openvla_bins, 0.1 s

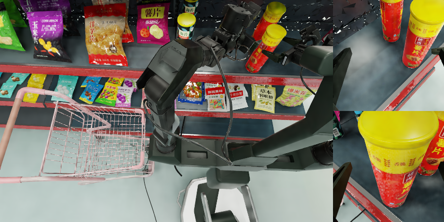R 418 -251 691, -55 -59 60, 82 -52 24, 105. L 277 -274 630, 66 -46 60, 70 67 -26, 105. Camera 693, -1 -41 -91

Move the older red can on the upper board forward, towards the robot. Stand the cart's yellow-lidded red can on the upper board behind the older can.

133 133 120 128 128 128 255 128 128 128 128 128 128 255
